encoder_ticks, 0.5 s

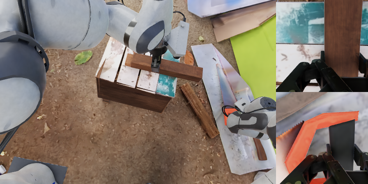R joints -33 57 -8 -105 -33 167 -92, 455 -671 -244, -6 -27 -96, -100 8 4, 41. L joints 6 30 -37 -111 3 141 -119, 542 -94 40, -6 -29 -96, -100 3 5, 55. Camera 148 45 732, 34 -11 -93, 19 -97 18
1674,2699,1955,853,1673,3953,1002,41,2121,2392,1622,788,2084,3649,697,55

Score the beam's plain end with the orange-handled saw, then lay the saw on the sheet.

1485,2513,2143,728,1764,3845,863,0,2121,2392,1622,788,2084,3649,697,15
